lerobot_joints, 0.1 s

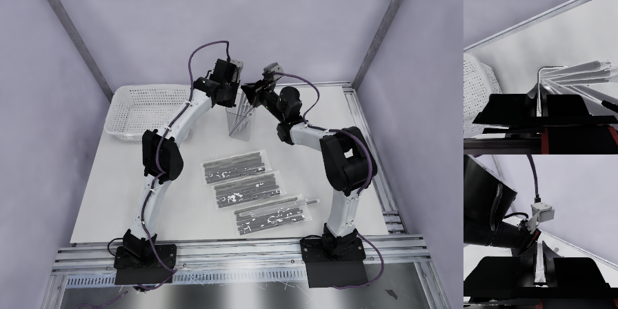R joints 21 108 67 50 -18 7, 503 -50 265, 76 63 15, 64 -76 -9, 8. L joints -31 138 138 -46 -7 -6, 527 6 166, 66 -25 -71, -37 -93 -1, 2. Camera -186 -9 937, 52 2 -85, -3 -100 -4
{"right_j1.pos": 20.9, "right_j2.pos": 108.4, "right_j3.pos": 66.9, "right_j4.pos": 49.6, "right_j5.pos": -18.0, "right_j6.pos": 7.2, "right_grip.pos": 10, "left_j1.pos": -31.5, "left_j2.pos": 137.8, "left_j3.pos": 138.0, "left_j4.pos": -46.2, "left_j5.pos": -7.2, "left_j6.pos": -5.9, "left_grip.pos": 3}

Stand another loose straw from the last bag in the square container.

{"right_j1.pos": 20.9, "right_j2.pos": 108.5, "right_j3.pos": 66.7, "right_j4.pos": 49.8, "right_j5.pos": -18.0, "right_j6.pos": 7.2, "right_grip.pos": 26, "left_j1.pos": -31.5, "left_j2.pos": 138.1, "left_j3.pos": 138.3, "left_j4.pos": -46.6, "left_j5.pos": -6.7, "left_j6.pos": -5.8, "left_grip.pos": 0}
